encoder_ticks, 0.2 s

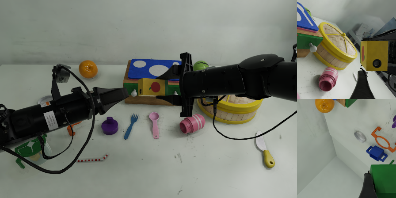R joints 22 98 -66 75 30 36, 390 -21 213, 47 73 -50, -74 1 -67, 40. L joints -7 88 -38 61 -60 -79, 342 82 233, 53 -84 -9, -60 -45 66, 49. Camera 12 19 520, 74 -1 -67, -1 -100 1
2302,3161,1298,2905,2389,2461,40,1966,3053,1620,2746,1363,1151,49

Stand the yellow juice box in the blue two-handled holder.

2301,3164,1296,2909,2395,2461,36,1966,3053,1620,2746,1363,1151,50
